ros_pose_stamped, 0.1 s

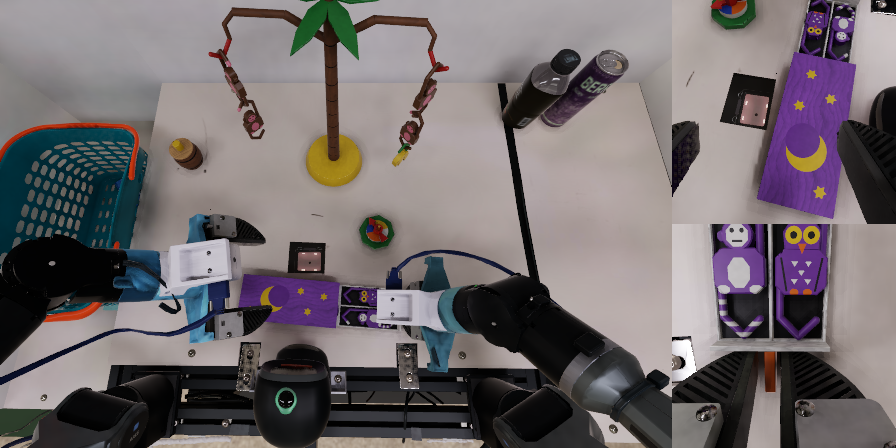R 142 -152 16, -2 21 -98, 100 -5 -3, 15. L 194 96 111, 9 -63 -77, -99 -13 0, 93. Camera 140 -27 583, 28 1 -96, 1 -100 -1
right_pose: {position: {x: 0.1422, y: -0.1519, z: 0.0164}, orientation: {x: -0.721, y: -0.684, z: -0.067, w: 0.084}}
right_gripper: {position: 0.0145}
left_pose: {position: {x: 0.1945, y: 0.0964, z: 0.1114}, orientation: {x: 0.708, y: -0.620, z: 0.256, w: 0.222}}
left_gripper: {position: 0.0929}

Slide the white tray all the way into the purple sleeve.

right_pose: {position: {x: 0.1514, y: -0.1052, z: 0.0217}, orientation: {x: -0.714, y: -0.676, z: -0.132, w: 0.128}}
right_gripper: {position: 0.0136}
left_pose: {position: {x: 0.1946, y: 0.0964, z: 0.1114}, orientation: {x: 0.707, y: -0.620, z: 0.257, w: 0.222}}
left_gripper: {position: 0.0939}
